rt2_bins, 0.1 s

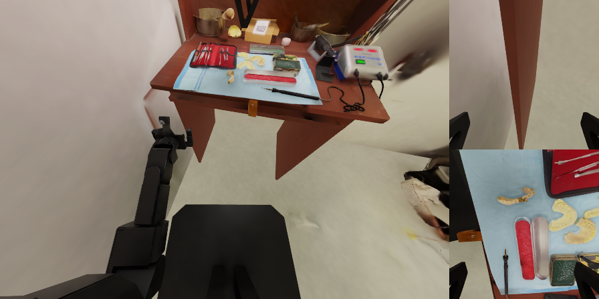R 644 -29 159, 0 0 -100, 97 -24 0, 99. L 559 222 -171, 94 -2 -34, -3 -100 -1, 100. Base. Camera 217 27 254, 50 -1 -87, 0 -100 1

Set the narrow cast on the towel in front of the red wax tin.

0 130 128 125 128 127 112 23 128 128 128 128 128 128 2 128 128 128
